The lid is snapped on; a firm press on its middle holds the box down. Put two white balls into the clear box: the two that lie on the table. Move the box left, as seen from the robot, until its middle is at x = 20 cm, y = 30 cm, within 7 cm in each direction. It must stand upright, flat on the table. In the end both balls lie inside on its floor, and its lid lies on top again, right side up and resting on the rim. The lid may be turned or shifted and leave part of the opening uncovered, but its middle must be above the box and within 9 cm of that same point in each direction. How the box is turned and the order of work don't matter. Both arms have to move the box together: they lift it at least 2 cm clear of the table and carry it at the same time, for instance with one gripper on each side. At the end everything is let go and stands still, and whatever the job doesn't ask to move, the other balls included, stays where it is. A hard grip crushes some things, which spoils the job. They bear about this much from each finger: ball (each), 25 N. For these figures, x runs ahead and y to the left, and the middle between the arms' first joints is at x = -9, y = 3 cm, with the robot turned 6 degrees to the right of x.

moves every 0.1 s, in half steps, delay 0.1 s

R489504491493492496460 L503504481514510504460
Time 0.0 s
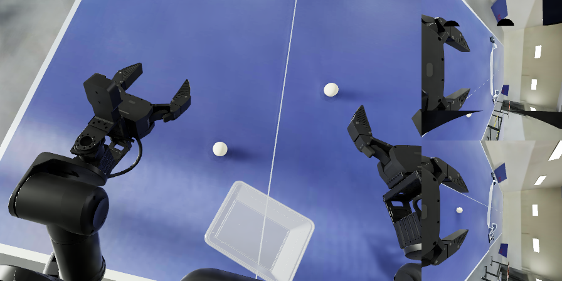C569 R590625319508528596600500492108e574652194 L479629342539528588592496461108e435655219

R480508479486484494460 L506506461525520508460
R479498477485482492460 L504530447524522512460
R481498476485484492460 L503528449526522511460e403446413
R479496477485484490460 L504528449526522511460e407442435
R479500477485482490460e628450512 L501530450527522513466
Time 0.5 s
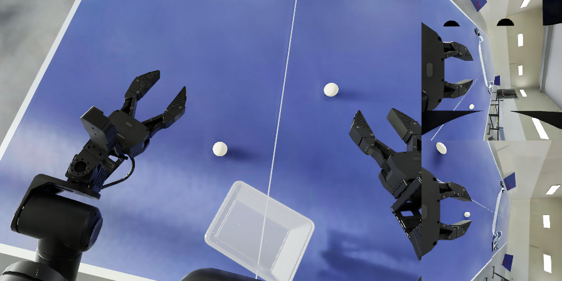C569 R583627314495540591600495507056e583650199 L481628333553509584583514446056e421648202

R493504475481486491460e647430513 L504528449526524511479
R489504470476482490471e642420519 L503526451528522511492
R485502463475480490483e638412520 L502522454528522511500
R485500461474478489494e632400513 L504522453528522511500e472486506
R483502461476478488500e622392505 L502518454528522511500e475490513
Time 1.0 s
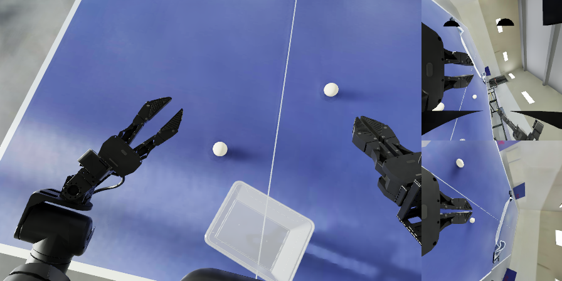C569 R577629308486552584597490523005e606638201 L483631320569493572568537437029e412641196

R485508469478480487500e598396500 L506520453528524511500
R477512471480482489500 L506518453530524510500
R475512472483482490500 L506516455530522510500
R471512469483482490500e555404503 L506514455530522510500
R468510465483482490500e552394502 L506512455530524510500
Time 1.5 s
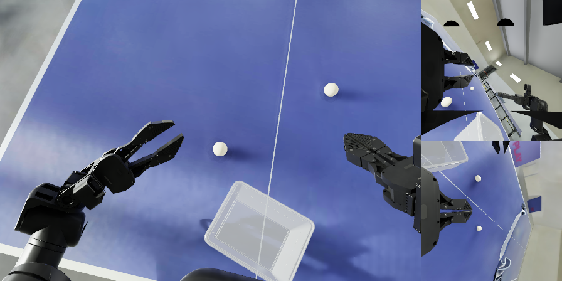C569 R569631299476569568590489543003e627614204 L485635305585482550549563439029e407641202

R465514458482482488500 L507512457530524510500
R459514455483482490500 L507514457530522510500
R456512452483482490500 L507512457530522510500
R453512451483482492500e505460542 L507512457530522510500
R472506473492488494500e503474526 L503506474518514505500
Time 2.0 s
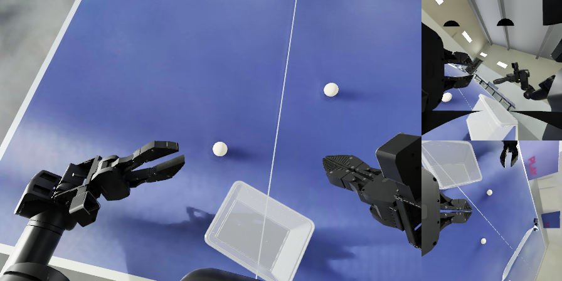C569 R558635287472581552581491559003e634598209 L486638293595481525530582451029e405642212

R470506473492490494500 L506506476518514505500
R457510458490488494500 L508510462525520508500
R464508468491490498500 L506508476518514505500
R464508467491490496500 L509510479518514505500
R457512458490488494500 L514514467525520510500
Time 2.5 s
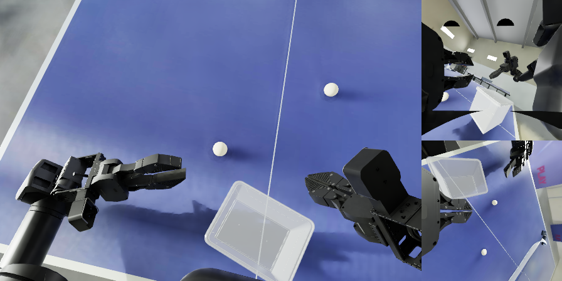C569 R550637279472586543575492565003e632596218 L488640286598482510520590462029e405643220

R462510467493488496500 L511508478519514507500
R463510465491490496500 L514510484520514505500
R455512457488488495500 L520520474525520508500
R463510465491488496500 L517510485518514505500
R466508468493490496500e489484534 L518510489518514505500
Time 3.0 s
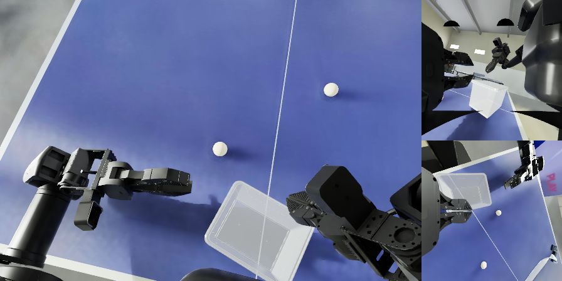C569 R540640269471590532568496573003e629596228 L492643280599489493510597477029e407644229

R466508468493492496500e487480537 L521518486521516507500
R467510464493490496500 L522514490520514505500
R481506478495492497500 L509506493511508503500
R483504482495494497500 L508504492509508502500
R483504484495496497500e493478521 L512508490509508502500
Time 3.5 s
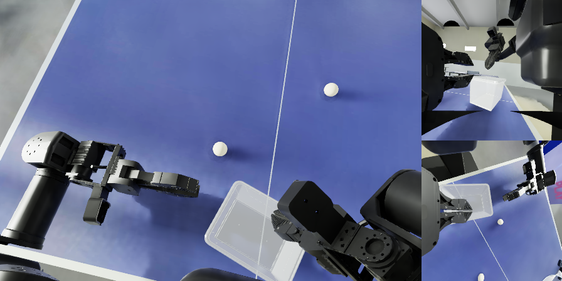C569 R534641263472592526564498577003e626594235 L495647278598494483504599489029e405643236

R483506482496494499500e495474518 L510504493511508503500
R490504488 L510504493509508502500
R489504489498496499500 L507502494507506502500
R489504489 L507504494507506502500
R489502491498498499500e494478516 L507506494507506502500
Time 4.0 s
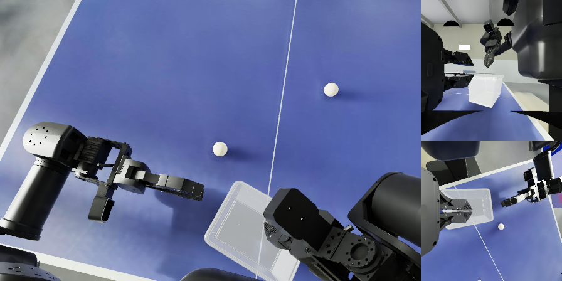C569 R530643259472593522561500579003e624591239 L498649276597498476501600496029e404641240

R490502488497498497500e494474516 L507502496506506500500
R494502493 L505500496504504501500
R497502497 L503500497e487488504
Le488490501
hold
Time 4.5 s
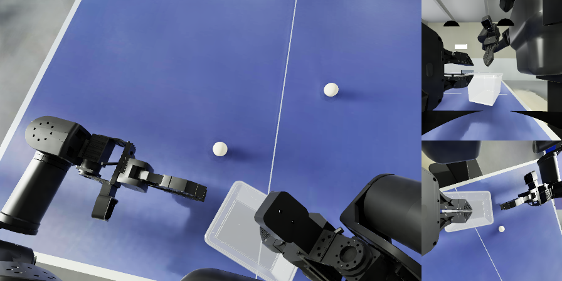C569 R529643257473594521560500580003e623589241 L499650275596500474500600500029e403639242

hold
hold
hold
R497526497500498500496 L508514492
R494548493 L515526486
R494542485 L513518486
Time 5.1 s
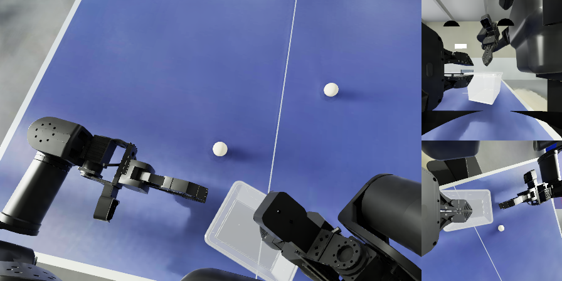C569 R529646258473594522560499580000e623590241 L500652274596500473500600500029e403640241

R497534488 L514512490e488492495
R498532494 L519514486e481486497
R500524494e502504493 L512510484
R501518496e503500495 L515506486
R502516499 L516504489
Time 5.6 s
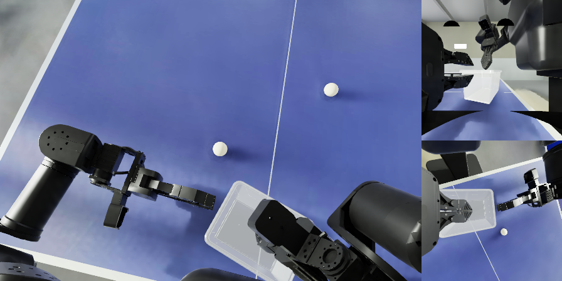C569 R528653257472594521559500580000e623595240 L504655272596500473500600500029e403640240

R502516499 L515504487e476480505
R501514498 L512502490e470472511
R502512499 L511504487
R500500500500500500500 L500500500
L500500500
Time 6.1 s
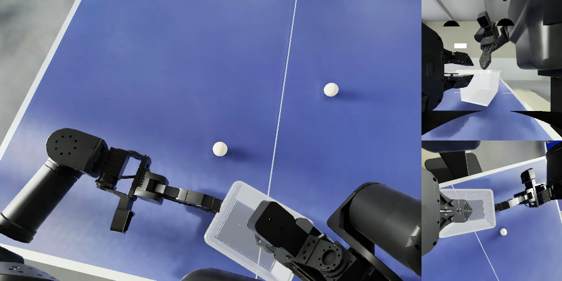C569 R528654257472594522559499581000e623595240 L507655269596499473500600499029e400637240

R503494497
R503492497
R503496497
hold
hold
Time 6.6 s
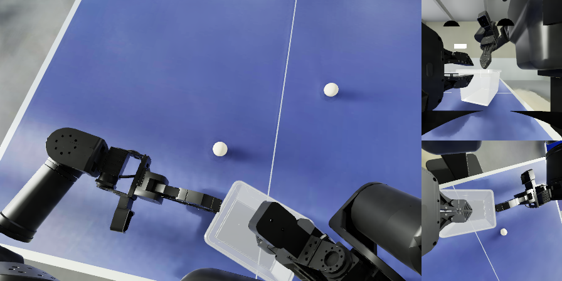C569 R528653256472594521559499581000e623594239 L507655270596500473500600499029e399637241

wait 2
R501502502
R501506502
R500506500 L505500496
L511500495e483484507
L512500492e481482507
L508502492
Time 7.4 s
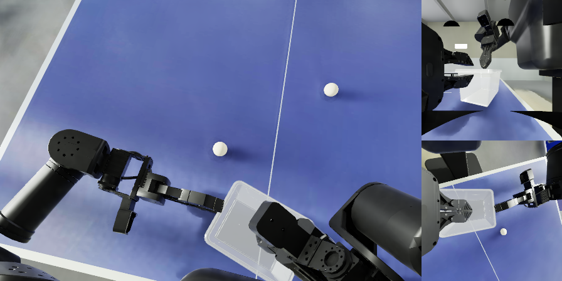C569 R528653257472594522559499581000e623594239 L508655269597500474500600499029e399636241

L506500492
L503498495
L501496498
L501496498
L501496498
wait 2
R499504498
R499506498
R499506498
R499504498
R502504499
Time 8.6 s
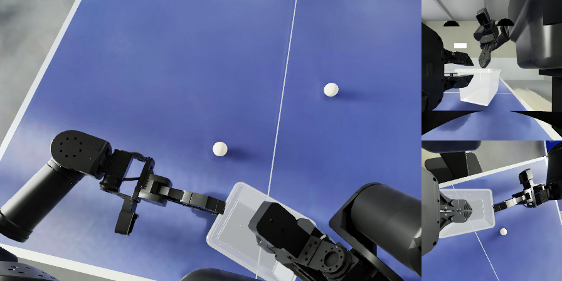C569 R528653257472593522559499581000e623595239 L509655268596500474500600500029e398635242

R501504498
R499504498
R499504498
R501504498
R501504498
R499504498
R499504498
R501504498 L494500502500498500491
R501506498 L489500505500498500491
R501504498 L491502507500500500473
R501504498 L495506505501500502477
R501504498 L498506507501498502486e493492504
R501504498 L498504507501498502492
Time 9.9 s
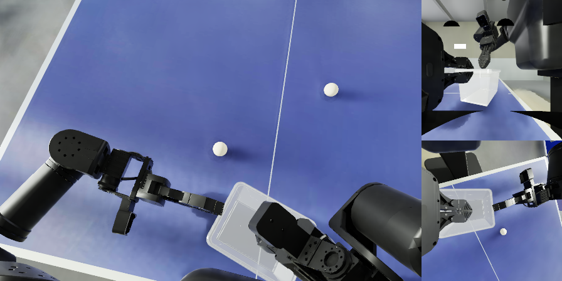C569 R528653257472593522559499581000e623595239 L508655268596499473501600499009e397635242

R501504498 L500504506501498502492
R501504498 L500504506501498502492
R501504498 L499496504
R501504498 L499488504
R501504498 L501482504
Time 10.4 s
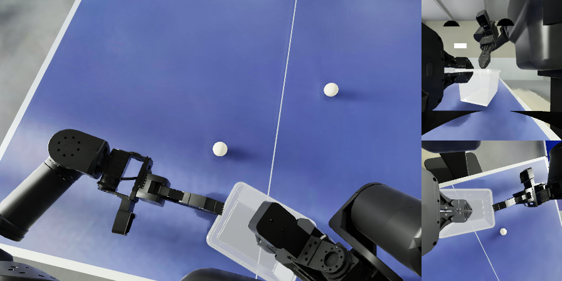C569 R528653257472593522559499581000e623595239 L508655268596500473499600499009e396633242

R501506498 L501476504
R501506498 L501480502
R501506498 L501490502
R501504496 L501494502
R501504496 L501494502
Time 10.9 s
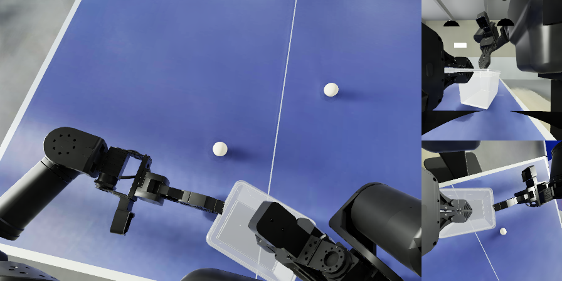C569 R528653257472593522559499580000e623594239 L508652269596501474499600500009e395632242

R501506496 L501496502
R501506498 L501496502
R501506496 L501496502
R501506496
R503506495
R503506495
R500476500
R498446507
R495430518
R488452547504500501540 L499508496
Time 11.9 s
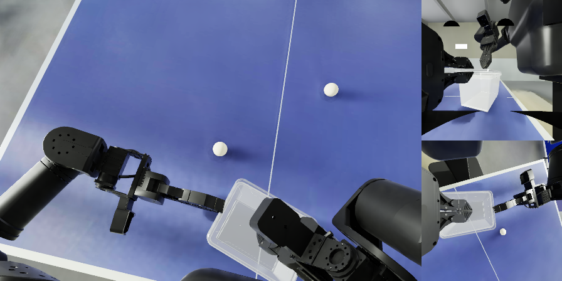C569 R528647257472594520559501581000e622591242 L508650269597499474501600499009e395632242

R482474569502500499540 L499506496
R479486572500502500540 L499504498
R479492572500502500539 L499504498
R478498570500500500527e468490536 Le493490506
R479500572500500500516 Le493490506
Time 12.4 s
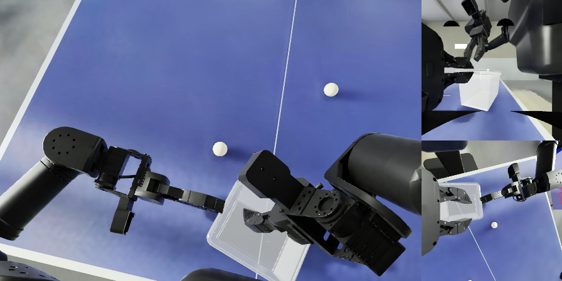C569 R523642272472594521559500581053e616586250 L508651269597500474500600499009e395632243

R488500545500502500506
R487508543
R483514557
R478518569
R478526564
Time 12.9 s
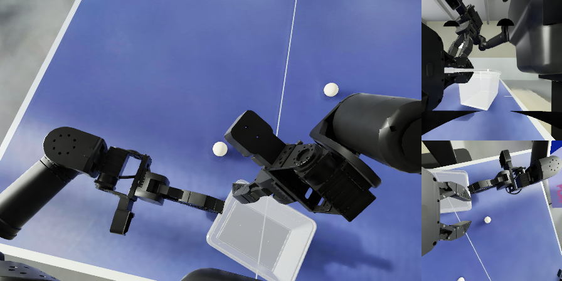C569 R519643287472594521560499580064e610587256 L508651269597500474500600499009e394631243

R481538559
R480544555
R482552547
R484558540e472522512
R485562537e476518511
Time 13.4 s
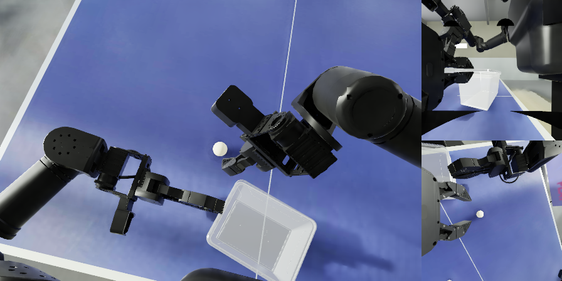C569 R515653302472593522560499580064e601593261 L508651269597500474500600499009e394630243

R494538522
R493540519 L490478503
R489554528 L481456507
R488566532e475514509 L475448509
R492540517e488494508 L485472504
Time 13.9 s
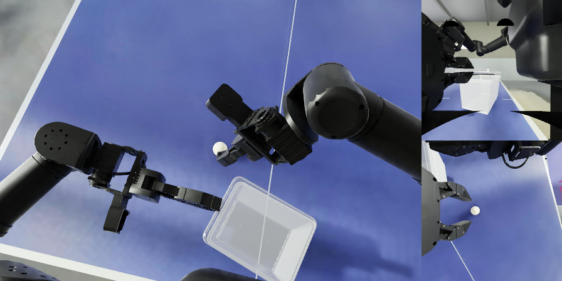C569 R512667310471593521560500580064e597598262 L505644270597500474500600499009e391626244

R502514506 L465492510
R501502502 L442500516
L428502524e473458501
Re498482507 L451502518e478464504
Re500480506 L450502516
